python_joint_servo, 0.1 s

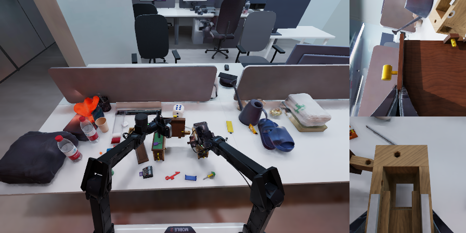R joints 26 104 80 -26 18 10, 461 -138 135, 67 0 -74, 12 -99 12, 62. L joints -17 112 84 16 36 86, 520 41 235, 58 -80 -17, -28 1 -96, 6. Camera -57 29 865, 69 -2 -72, -2 -100 1
right.servo_j([0.449, 1.809, 1.402, -0.455, 0.319, 0.167])
right.gripper.move(0.062)
left.servo_j([-0.290, 1.949, 1.470, 0.287, 0.629, 1.507])
left.gripper.move(0.006)

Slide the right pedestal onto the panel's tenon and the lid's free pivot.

right.servo_j([0.466, 1.835, 1.395, -0.455, 0.335, 0.294])
right.gripper.move(0.021)
left.gripper.move(0.000)
